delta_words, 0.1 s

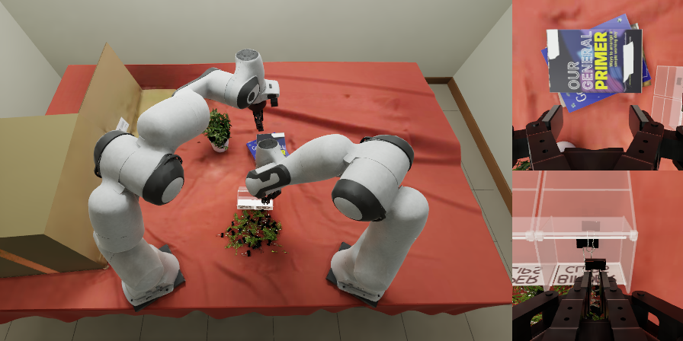R 49 1112 464, 1 97 -25, 100 -2 -3, 8. L 22 879 713, 14 99 1, 5 0 -100, 60. Camera 1181, 1 88 48, 100 -1 0

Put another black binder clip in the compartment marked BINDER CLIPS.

R left 9 down 10 away 10 tipaway 1 tipleft 1 close 8 L tipaway 0 close 1
